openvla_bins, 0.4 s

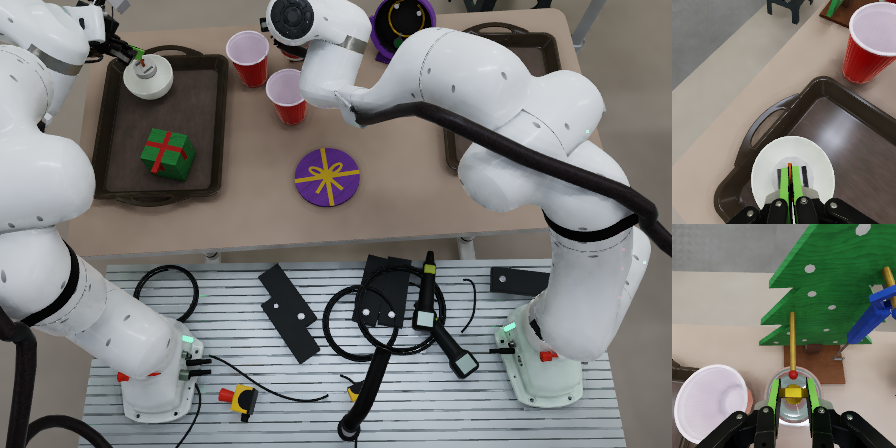R -93 -437 1195, -7 -31 95, 99 -13 3, 29. L -440 -376 1206, 37 -5 93, 73 63 -26, 5. Camera 1105, -1 -38 -93

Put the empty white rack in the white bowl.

127 124 133 128 128 128 0 127 140 157 128 128 128 0
